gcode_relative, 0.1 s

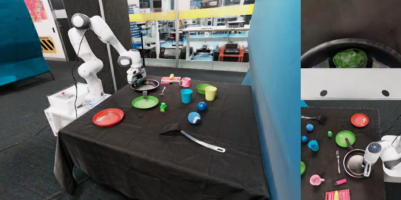R 304 185 35, 0 0 -100, 18 98 0, 52. Camera 1001 -917 548, -42 78 -46, 90 44 -7

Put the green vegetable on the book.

G91 G1 X-0.1 Y0.2 Z-0.9 A0.2 B0.1 C0.0 S10.9
